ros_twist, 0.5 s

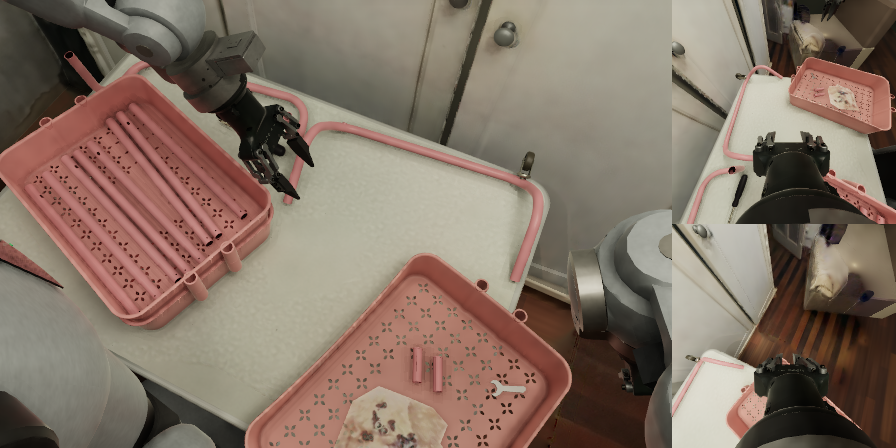R 398 -466 233, 21 -32 -93, -85 -53 -1, 24. L 422 12 176, 14 -52 -84, -96 -28 1, 60. Camera 103 -266 833, 38 26 -89, 57 -82 0

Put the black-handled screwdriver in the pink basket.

right_twist: {linear: {x: 0.000, y: 0.000, z: 0.000}, angular: {x: 0.00, y: 0.00, z: 0.00}}
right_gripper: {position: 0.025}
left_twist: {linear: {x: 0.086, y: 0.211, z: -0.011}, angular: {x: 0.05, y: 0.02, z: -0.19}}
left_gripper: {position: 0.060}
